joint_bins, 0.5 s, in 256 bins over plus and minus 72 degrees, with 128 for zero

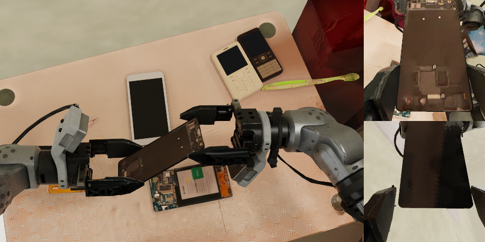R joints -24 -44 17 6 -113 -23 -66, 262 -61 186, 15 98 11, -84 7 54, 79. L joints -57 60 -63 11 -77 16 -64, 245 26 153, -16 -98 -13, -83 6 56, 70. Camera 98 -10 735, 32 -7 -94, -22 -98 0

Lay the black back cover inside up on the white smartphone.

133 120 123 132 133 126 122 255 128 128 128 128 128 128 128 95
